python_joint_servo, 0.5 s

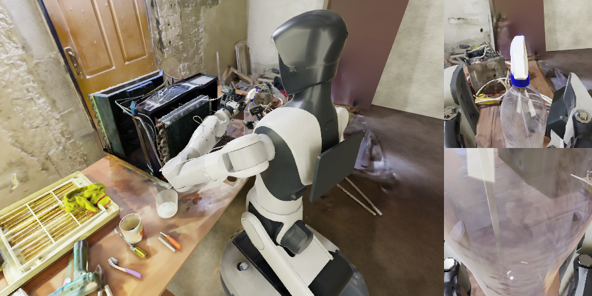R joints -105 -68 65 -134 -101 37 38, 437 -190 114, 99 -13 -10, -13 -99 5, 81. L joints 40 -57 -27 -108 29 -12 7, 408 -102 295, 23 -94 26, -97 -24 0, 79. Camera -408 651 809, 63 -48 -61, -60 -80 0
right.servo_j([-1.831, -1.193, 1.132, -2.344, -1.763, 0.642, 0.670])
right.gripper.move(0.081)
left.servo_j([0.704, -0.987, -0.467, -1.879, 0.505, -0.217, 0.114])
left.gripper.move(0.079)

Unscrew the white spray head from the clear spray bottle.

right.servo_j([-1.834, -1.197, 1.135, -2.343, -1.763, 0.638, 0.667])
right.gripper.move(0.120)
left.servo_j([0.705, -0.987, -0.467, -1.879, 0.505, -0.217, 0.115])
